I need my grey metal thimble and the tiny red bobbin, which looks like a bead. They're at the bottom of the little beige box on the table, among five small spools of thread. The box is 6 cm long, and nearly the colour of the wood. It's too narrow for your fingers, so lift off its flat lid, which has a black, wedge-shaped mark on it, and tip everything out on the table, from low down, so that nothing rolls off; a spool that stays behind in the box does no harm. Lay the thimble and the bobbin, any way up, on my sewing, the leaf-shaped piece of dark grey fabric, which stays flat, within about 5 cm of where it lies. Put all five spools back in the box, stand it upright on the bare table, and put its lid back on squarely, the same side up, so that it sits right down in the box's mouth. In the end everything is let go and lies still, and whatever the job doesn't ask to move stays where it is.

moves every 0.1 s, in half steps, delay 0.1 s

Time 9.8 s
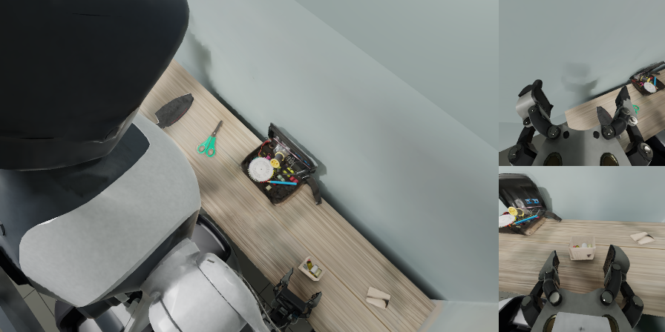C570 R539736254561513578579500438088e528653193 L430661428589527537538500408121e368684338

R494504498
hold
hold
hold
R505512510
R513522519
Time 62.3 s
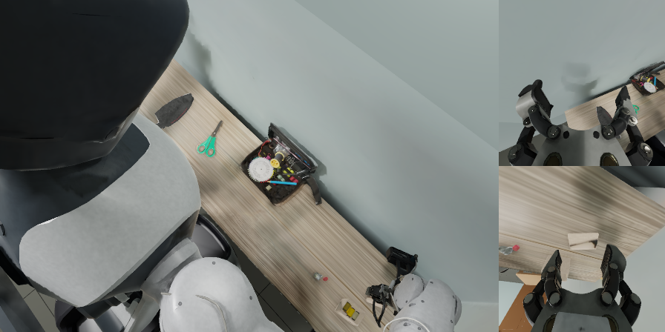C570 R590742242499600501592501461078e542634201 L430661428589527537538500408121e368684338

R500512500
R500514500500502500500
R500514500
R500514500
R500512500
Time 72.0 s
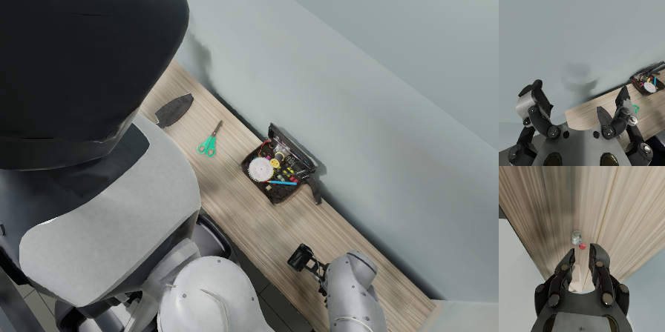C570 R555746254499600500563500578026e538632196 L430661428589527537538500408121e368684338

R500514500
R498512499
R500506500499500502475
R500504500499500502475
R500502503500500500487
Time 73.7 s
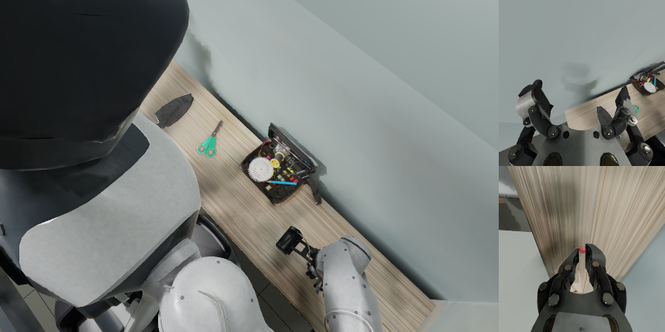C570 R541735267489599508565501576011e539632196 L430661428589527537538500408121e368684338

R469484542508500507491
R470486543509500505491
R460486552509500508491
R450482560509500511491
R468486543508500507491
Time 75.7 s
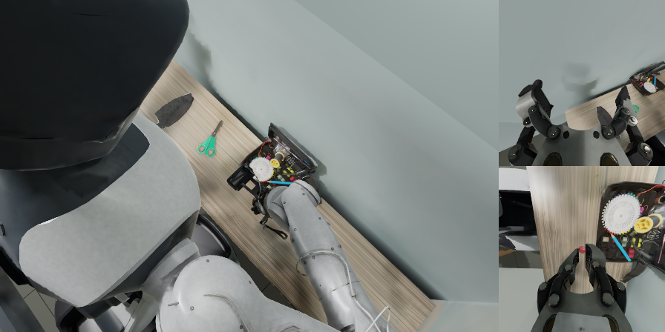C570 R500729313466589531568500574011e547651223 L430661428589527537538500408121e368684338

R462498541505500507491
R462500538503500505491
R455500549506500505491
R446498556509500508491
R463496539506500505491
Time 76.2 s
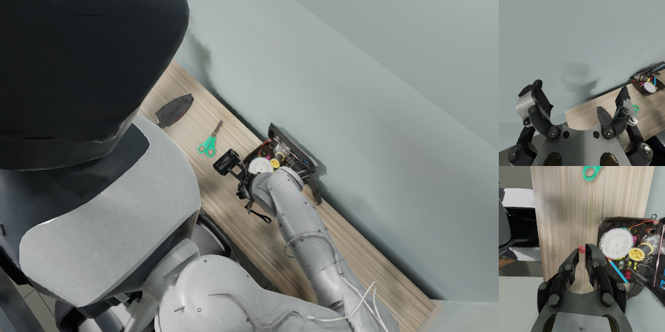C570 R491729323462586535568500573011e546658232 L430661428589527537538500408121e368684338

R463498539505500507491
R457498550505502507491
R445498558506502508491e475544544
R460498540506500505491e478534529
R459500538
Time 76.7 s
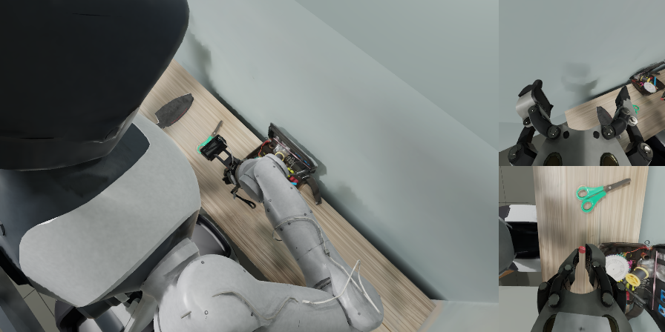C570 R480729333458582539568501573011e543665242 L430661428589527537538500408121e368684338

R457500547
R443498556
R459500538
R457500537
R454504544
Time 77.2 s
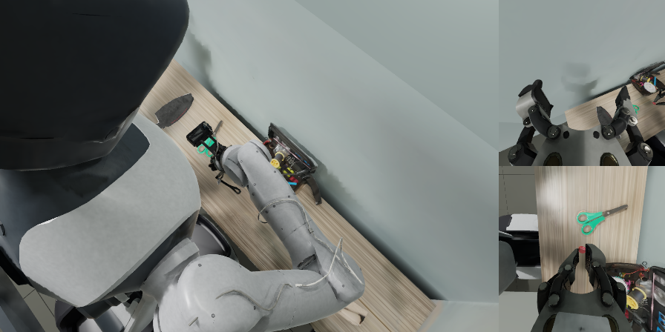C570 R471730344458582539569500572011e537671253 L430661428589527537538500408121e368684338

R443502554e455530559
R460502537e464524538
R457498537
R454502547
R443500554
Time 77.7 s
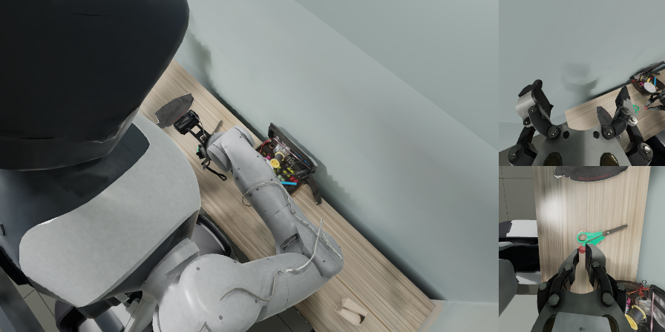C570 R460731355458582539569500572011e529675264 L430661428589527537538500408121e368684338

R459500536
R459502536
R455508546
R444506552e438512550
R459502536e454510532
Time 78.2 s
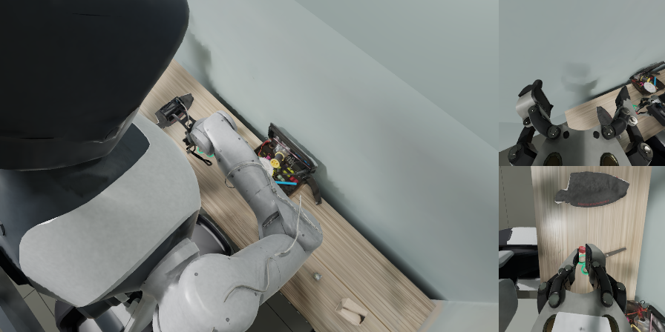C570 R449733366459582539569500573011e519676276 L430661428589527537538500408121e368684338

R459506536
R455514546
R450516549
R447520546
R454522544
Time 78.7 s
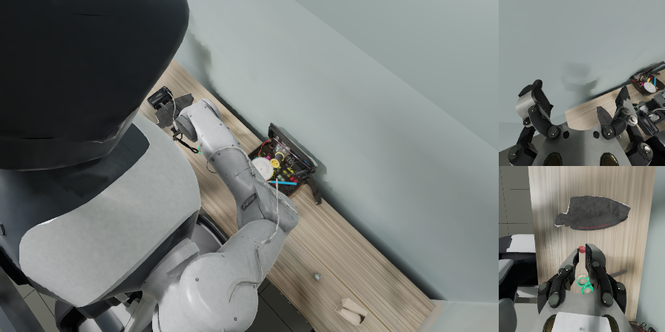C570 R438737377458582540569500572011e506676286 L430661428589527537538500408121e368684338

R459520536
R472514523
R477512517
R481512518
R481512518
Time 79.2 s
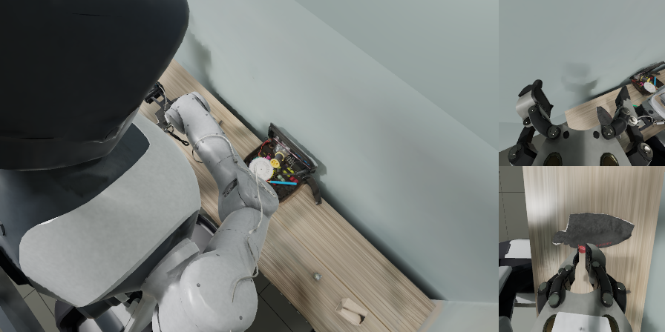C570 R432740383458582539569501572011e497674291 L430661428589527537538500408121e368684338

R484508515
R486506509
R488506508
R491506508
R491506508
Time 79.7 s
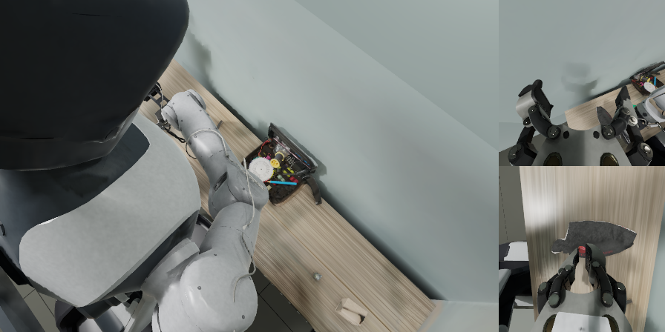C570 R429742386458582539569501572011e492673294 L430661428589527537538500408121e368684338

R491506508
R492504506
R495502503
hold
hold
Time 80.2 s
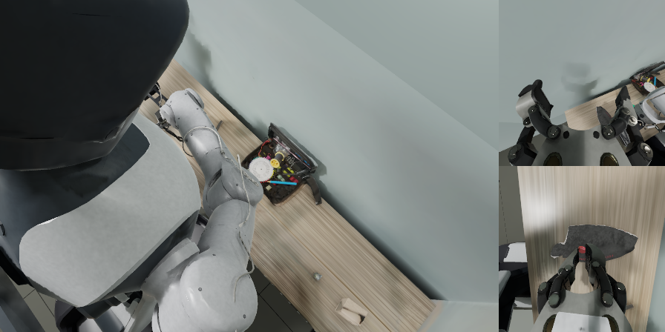C570 R428743387458582539569501572011e490672295 L430661428589527537538500408121e368684338

hold
R499504502
R500508503
R499512504
R497512503
R497510500
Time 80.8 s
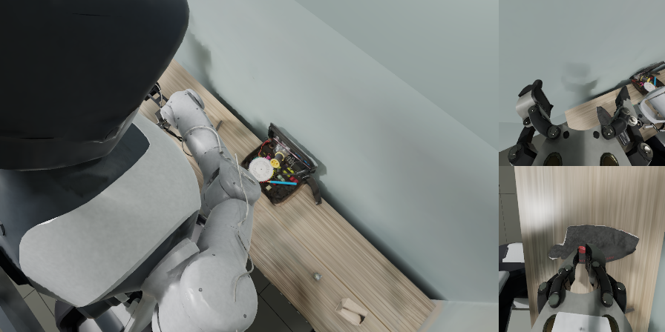C570 R428745388458582539569500573011e488671296 L430661428589527537538500408121e368684338

R500508500
R500506500
R500506500
R498506499
R500506500
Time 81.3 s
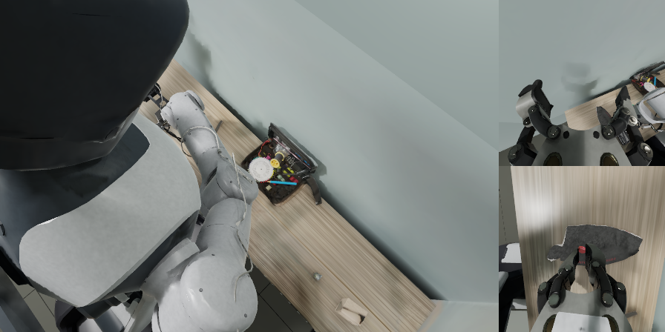C570 R427747388458582539569500573011e487671296 L430661428589527537538500408121e368684338

R500506500
R500500500
R500500500
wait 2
R501500498500500500514
R501498498500500500511
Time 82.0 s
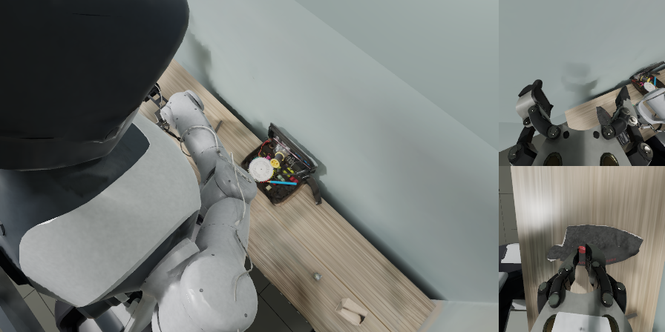C570 R427747388458582539569500573016e486671296 L430661428589527537538500408121e368684338

R502500501500500500508
R502500501
hold
hold
hold
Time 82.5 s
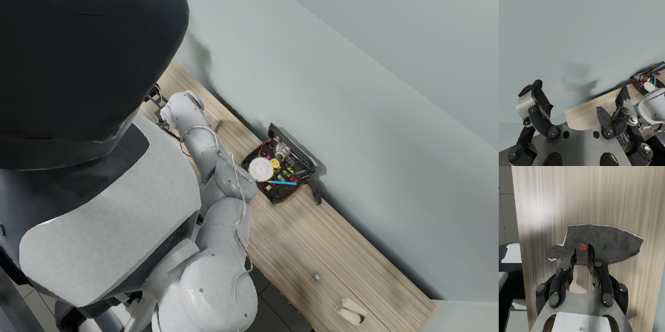C570 R427747388458582539569500573021e489672295 L430661428589527537538500408121e368684338

R516470485500500500513
R532440469500500500513
R559428448502500501509
R579434431
R593452417
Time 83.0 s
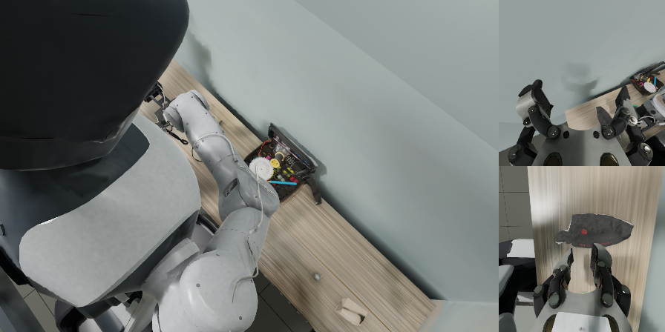C570 R436735377458582539569501573033e503675287 L430661428589527537538500408121e368684338

R597462412
R598478408498500496500e581520401
R598488405497500495500e568514397
R592496403497500497500
R595500403495500496500
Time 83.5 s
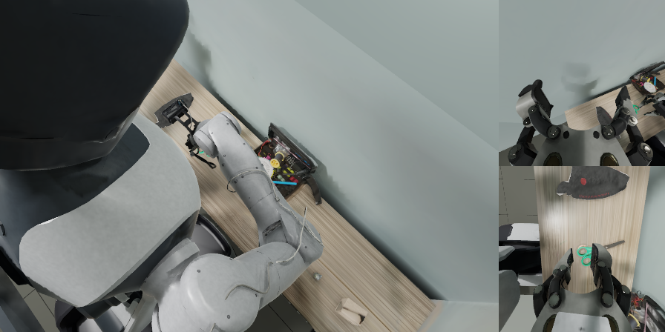C570 R459729355459583537568500574033e524678264 L430661428589527537538500408121e368684338

R598500402494502495500
R595498403497502495500e545482388
R596500401495500493500e537476384
R595502400494500495500
R596502401491500489500
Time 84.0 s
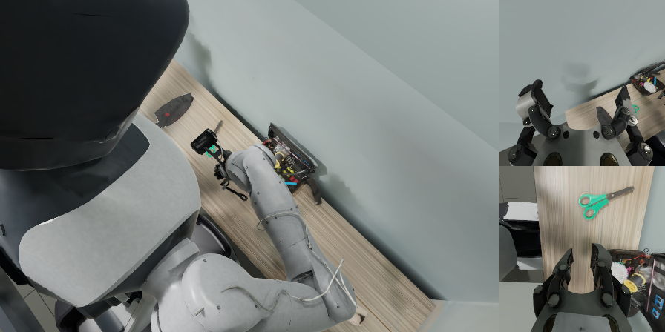C570 R482729330463586533567500574033e536672239 L430661428589527537538500408121e368684338

R596502401489500485500
R594500401489500485500
R596498401486500485500e509446410
R596498401486500485500e502444415
R594500401489500485500
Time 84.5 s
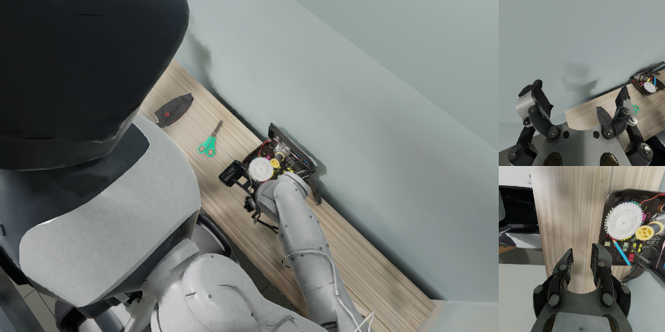C570 R507729304474594523566500575033e541656215 L430661428589527537538500408121e368684338

R593504398486500485500
R595506397485500484500
R593510398486500483500
R590512396486498483500
R588518396485498484500
